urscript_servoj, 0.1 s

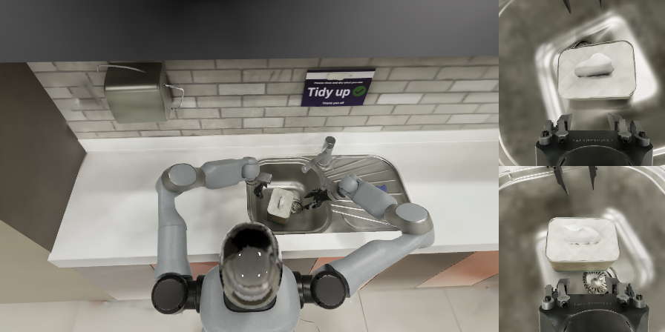R joints -140 -29 69 86 58 -5 -41, 494 -296 -43, 21 51 -83, 94 -34 2, 58. L joints 148 82 -83 -72 -53 22 36, 553 -102 -34, 15 -31 -94, -91 33 -25, 58. Camera -193 17 1281, 57 -3 -82, -4 -100 1
servoj([-2.4466, -0.5088, 1.2127, 1.4968, 1.0171, -0.0797, -0.7092]) # right
rq_move(111) # right
servoj([2.5857, 1.4387, -1.4436, -1.2549, -0.9216, 0.3838, 0.6351]) # left
rq_move(111) # left

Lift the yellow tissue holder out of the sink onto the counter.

servoj([-2.4475, -0.5094, 1.2128, 1.4968, 1.0172, -0.0797, -0.7088]) # right
rq_move(113) # right
servoj([2.5921, 1.4320, -1.4545, -1.2552, -0.9150, 0.3877, 0.6381]) # left
rq_move(112) # left
